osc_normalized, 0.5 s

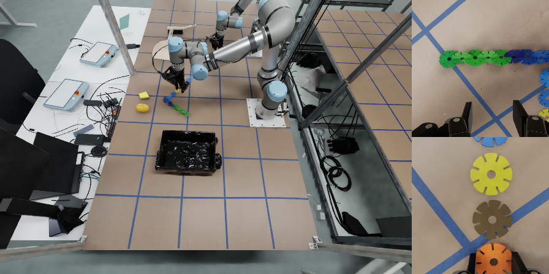R 328 -269 15, 0 0 -100, 82 -58 0, 38. L 596 333 175, 0 0 -100, 82 -57 0, 44. Camera 460 1130 1018, -3 -48 -88, -100 -1 5

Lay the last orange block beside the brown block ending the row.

[-0.001, 0.000, 0.274, 0.000, 0.000, 0.000, -0.22, 0.000, 0.000, 0.000, 0.000, 0.000, 0.000, 0.00]
